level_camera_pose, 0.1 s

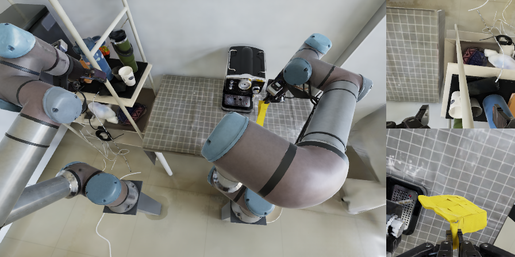R 328 669 523, -22 97 1, 16 5 -99, 9. L -412 496 514, 4 87 49, -100 0 8, 88. Camera 930, -3 87 49, 100 4 0
R582667381478597501516505401009 L397624378504587549400500508088

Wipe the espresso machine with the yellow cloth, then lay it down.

R554669369489599501509502400000
